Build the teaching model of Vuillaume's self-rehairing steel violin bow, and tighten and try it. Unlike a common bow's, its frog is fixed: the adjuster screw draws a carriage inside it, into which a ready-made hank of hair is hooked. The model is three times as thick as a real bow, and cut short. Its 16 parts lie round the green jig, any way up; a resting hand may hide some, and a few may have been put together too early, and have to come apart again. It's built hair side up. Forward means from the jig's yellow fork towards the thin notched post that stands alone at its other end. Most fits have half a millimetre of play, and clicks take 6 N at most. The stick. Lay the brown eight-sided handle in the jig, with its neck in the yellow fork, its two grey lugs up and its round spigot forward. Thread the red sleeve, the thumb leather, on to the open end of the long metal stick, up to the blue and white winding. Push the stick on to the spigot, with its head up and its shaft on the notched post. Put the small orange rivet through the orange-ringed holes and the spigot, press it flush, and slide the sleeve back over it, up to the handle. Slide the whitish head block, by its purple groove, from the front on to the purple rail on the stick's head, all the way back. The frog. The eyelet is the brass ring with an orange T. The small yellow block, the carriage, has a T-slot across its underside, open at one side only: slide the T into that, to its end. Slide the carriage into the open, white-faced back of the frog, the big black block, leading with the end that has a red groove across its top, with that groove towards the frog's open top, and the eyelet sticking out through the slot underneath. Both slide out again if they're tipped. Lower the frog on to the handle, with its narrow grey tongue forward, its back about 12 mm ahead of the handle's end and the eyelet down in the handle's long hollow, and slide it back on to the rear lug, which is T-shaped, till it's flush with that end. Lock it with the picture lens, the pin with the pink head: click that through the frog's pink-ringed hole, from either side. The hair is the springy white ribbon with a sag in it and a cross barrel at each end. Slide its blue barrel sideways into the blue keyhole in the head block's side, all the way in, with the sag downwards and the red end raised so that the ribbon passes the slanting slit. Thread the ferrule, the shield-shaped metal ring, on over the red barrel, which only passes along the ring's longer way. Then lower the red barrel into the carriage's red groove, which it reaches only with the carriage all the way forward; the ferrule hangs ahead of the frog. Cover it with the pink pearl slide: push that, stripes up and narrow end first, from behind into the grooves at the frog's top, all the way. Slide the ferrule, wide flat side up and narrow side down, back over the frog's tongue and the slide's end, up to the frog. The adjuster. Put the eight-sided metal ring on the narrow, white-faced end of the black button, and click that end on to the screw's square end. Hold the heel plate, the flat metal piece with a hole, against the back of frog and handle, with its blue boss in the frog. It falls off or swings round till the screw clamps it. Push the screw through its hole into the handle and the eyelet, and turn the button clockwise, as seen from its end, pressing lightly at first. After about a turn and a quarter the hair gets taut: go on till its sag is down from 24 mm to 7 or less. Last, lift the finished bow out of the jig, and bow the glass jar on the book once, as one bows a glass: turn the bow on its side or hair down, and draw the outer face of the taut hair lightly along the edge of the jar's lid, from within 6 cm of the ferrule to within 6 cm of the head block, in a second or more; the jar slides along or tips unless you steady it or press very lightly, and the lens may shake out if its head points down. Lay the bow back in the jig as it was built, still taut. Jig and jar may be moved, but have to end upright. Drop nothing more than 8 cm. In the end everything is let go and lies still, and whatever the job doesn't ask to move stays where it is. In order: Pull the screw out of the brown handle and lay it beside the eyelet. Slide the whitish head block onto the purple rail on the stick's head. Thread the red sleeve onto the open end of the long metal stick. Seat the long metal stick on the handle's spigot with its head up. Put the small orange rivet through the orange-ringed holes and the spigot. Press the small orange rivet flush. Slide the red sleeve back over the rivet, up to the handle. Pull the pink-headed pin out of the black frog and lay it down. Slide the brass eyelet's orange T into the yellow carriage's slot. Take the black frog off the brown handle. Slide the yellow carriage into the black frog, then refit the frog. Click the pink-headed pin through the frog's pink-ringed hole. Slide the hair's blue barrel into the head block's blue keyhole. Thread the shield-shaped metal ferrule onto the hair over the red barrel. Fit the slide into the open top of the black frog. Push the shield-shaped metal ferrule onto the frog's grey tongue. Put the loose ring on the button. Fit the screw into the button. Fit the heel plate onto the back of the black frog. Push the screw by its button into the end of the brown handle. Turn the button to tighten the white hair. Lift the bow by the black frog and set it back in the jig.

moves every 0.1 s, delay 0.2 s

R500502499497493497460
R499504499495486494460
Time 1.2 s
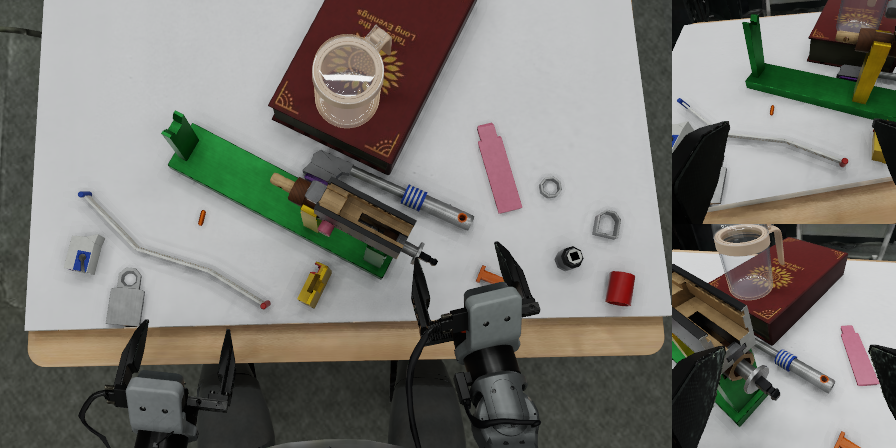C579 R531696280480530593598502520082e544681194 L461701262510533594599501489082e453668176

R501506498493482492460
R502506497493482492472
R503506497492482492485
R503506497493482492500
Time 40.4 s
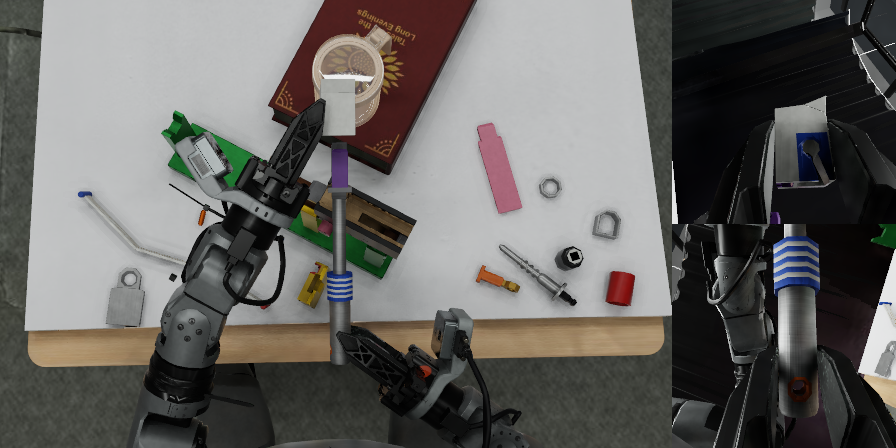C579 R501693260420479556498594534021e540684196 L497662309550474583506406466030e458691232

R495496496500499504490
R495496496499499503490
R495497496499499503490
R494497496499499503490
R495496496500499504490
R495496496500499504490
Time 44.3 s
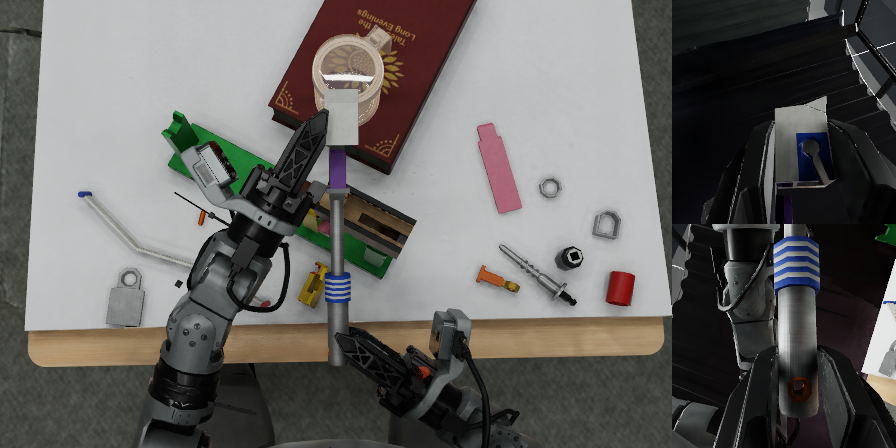C579 R500692260420478555497594534021e539684196 L498664308550471582502406466030e459692230

R497498497
R497498497
R497498497
R497498498
R498499499
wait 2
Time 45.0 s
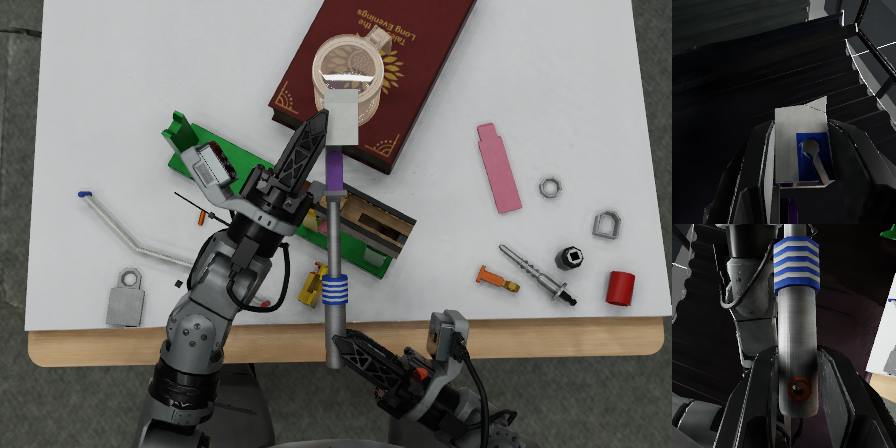C579 R500692259419477554495594534021e539683195 L498664308550471582502406466030e459692230

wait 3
L499501499500499501490
L497501498
L497501496500498502490
L497501496
L498500497
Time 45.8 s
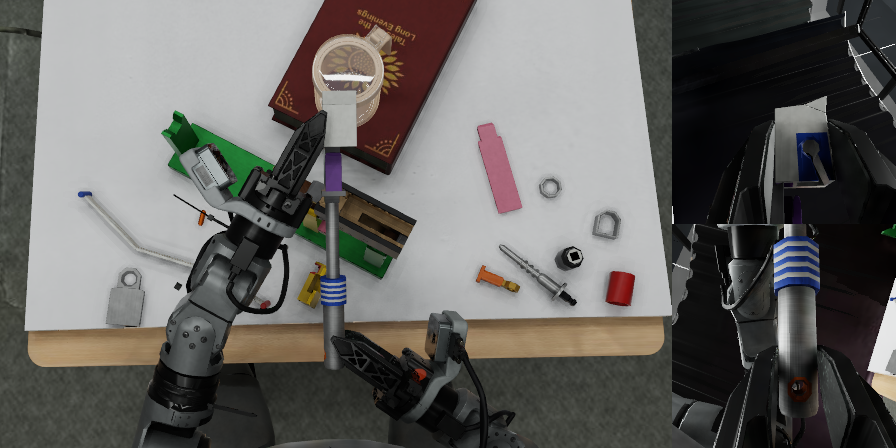C579 R499692259419476554494594533021e539683195 L497664307549473583504406466030e459692229

R502500502 L500500498
R502500502 L501500498
R502500502 L501500498
R502500501 L501500498
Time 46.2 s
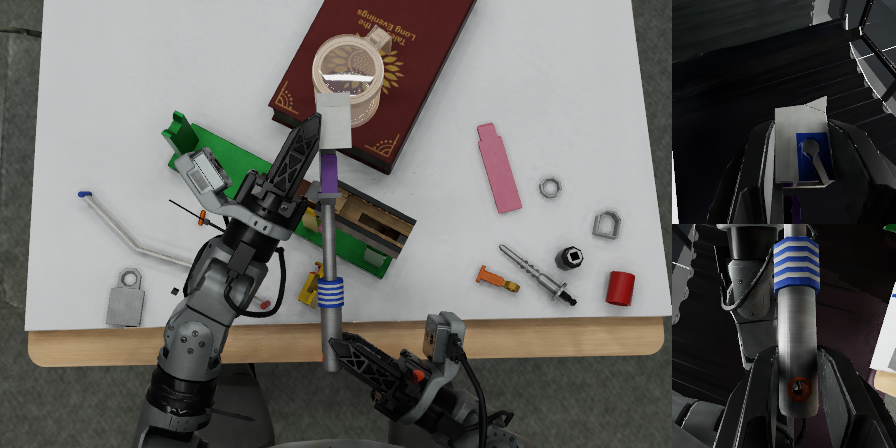C579 R499692258419476553494594533021e539683195 L496664307548473583505406466030e458692228

R502500502 L501500498
R501500502 L501500499
R501500502
R501500501 L500499501500500501490
L499497502500499502490
L497496504
L496496505500498502490
L496496504
L498498502
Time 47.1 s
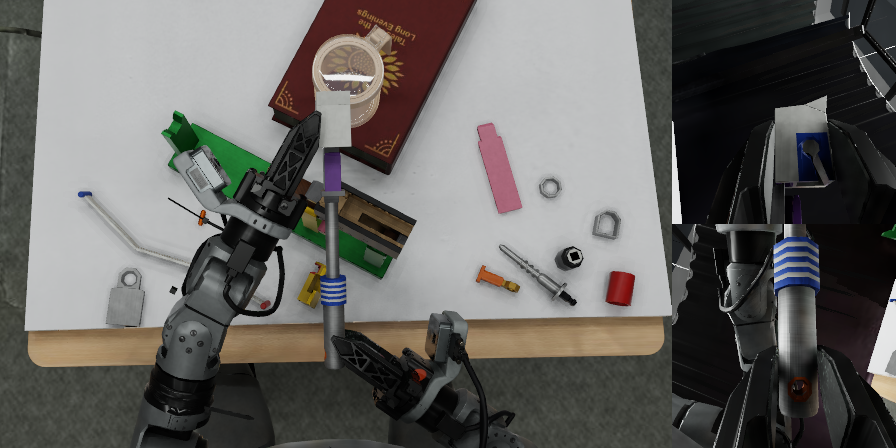C579 R500692259420476555495594534021e539683195 L496664308548474584508406466030e458692229

L498497501
L499497501
L499498501
L499498501
